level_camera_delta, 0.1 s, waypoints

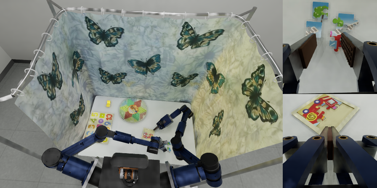R 151 1368 548, -69 64 -34, -44 0 90, 0. L 214 1351 390, 31 94 12, 36 0 -93, 38. Camera 1390, 1 82 57, 100 -2 0

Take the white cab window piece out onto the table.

R501502499500500500500 L410510570499442507501
